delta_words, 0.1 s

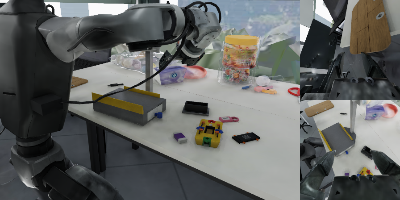R 72 173 674, -30 67 68, 91 0 41, 85. L -488 310 885, -8 42 90, 57 76 -31, 40. Camera 359, 0 38 92, 100 0 0

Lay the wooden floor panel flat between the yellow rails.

R right 0 tipaway 0 open 1 L right 5 down 4 near 11 tipaway 7 cw 5 tipleft 7 close 3
